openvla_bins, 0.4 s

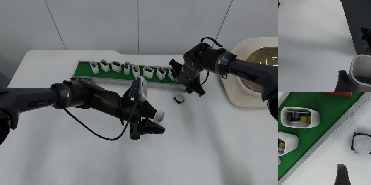R 171 -31 706, 2 31 95, 62 74 -25, 48. L 58 88 517, 90 37 22, -4 57 -82, 48. Camera 677, 0 -58 -82

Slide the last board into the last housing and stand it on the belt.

131 139 147 112 140 140 128 129 129 128 128 128 128 8
